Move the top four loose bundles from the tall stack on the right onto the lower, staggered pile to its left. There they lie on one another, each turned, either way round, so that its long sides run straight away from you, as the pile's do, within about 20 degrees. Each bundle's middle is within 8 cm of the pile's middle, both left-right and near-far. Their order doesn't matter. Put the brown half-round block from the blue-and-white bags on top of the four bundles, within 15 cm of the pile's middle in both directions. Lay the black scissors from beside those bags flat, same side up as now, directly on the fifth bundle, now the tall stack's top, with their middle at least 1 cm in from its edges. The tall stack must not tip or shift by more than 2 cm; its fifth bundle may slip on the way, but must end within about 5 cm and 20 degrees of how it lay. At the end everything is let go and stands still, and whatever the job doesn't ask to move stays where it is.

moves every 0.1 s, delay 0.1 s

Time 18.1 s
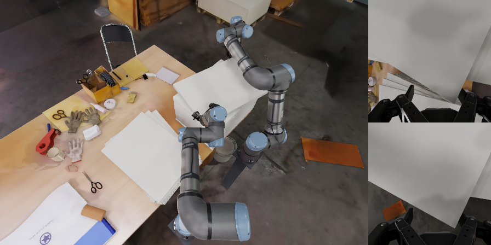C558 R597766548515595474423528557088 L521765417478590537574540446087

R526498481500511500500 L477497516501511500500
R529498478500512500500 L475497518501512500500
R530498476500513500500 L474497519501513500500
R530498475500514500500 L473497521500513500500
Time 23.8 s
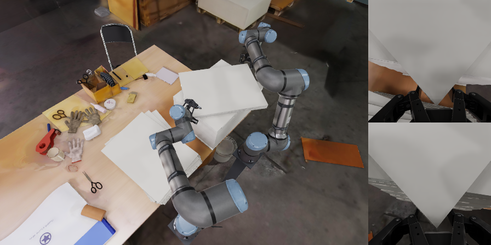C558 R611768534472587459417500556059 L510769428525587542584502446058

R495471497 L504470504
R496468497 L504466503
R496468497 L504464503
R496468497 L504464503
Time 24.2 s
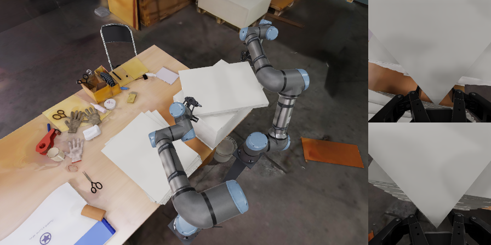C558 R611761534472587459417500556059 L510763428525587542584502446058

R496476497 L504471503
R496483497 L504478503
R496489498 L504484502
R496494498 L503488502
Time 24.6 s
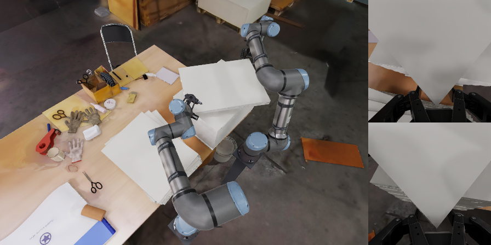C558 R611756534472587459417500556059 L510758428525587542584502446058

R496496498 L503491502
R496497498 L503492503
R496497498 L503493503
R496497498 L503493503
R496497498 L503493503
R496498498 L503493503
R496498498 L503493503
R496498498 L503493503
R491498495 L498493500
R485498493 L492493498
R480497490 L487493496
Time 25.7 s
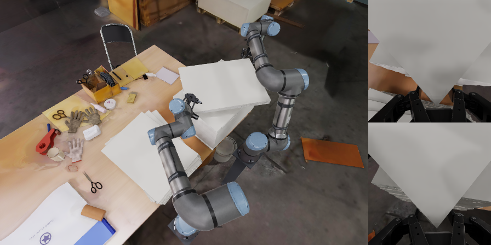C558 R611756534472587459417500556059 L510758428525587542584502445058

R476496488 L482494494
R475495487 L480494493
R473495486 L477492492
R473495486 L478492491
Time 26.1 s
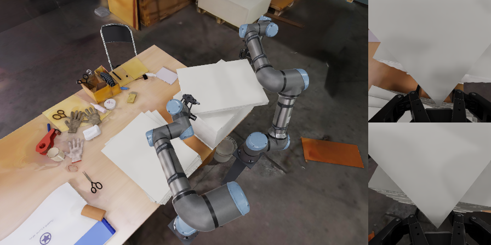C558 R606756532473587459417501556059 L505758426525587542584502446058

R474496487 L479493492
R476496486500501501500 L480494492502502500500
R477496485 L480495492
R477496483500502501500 L479495493
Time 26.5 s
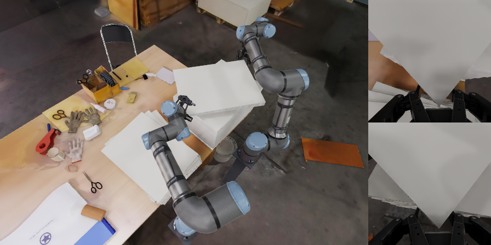C558 R601756530472587459418501557059 L500757424525587543583503445058

R478496482 L479495493501502499500
R478496482 L479495493
R478496481500502501500 L479495493501502499500
R478496481 L479494494
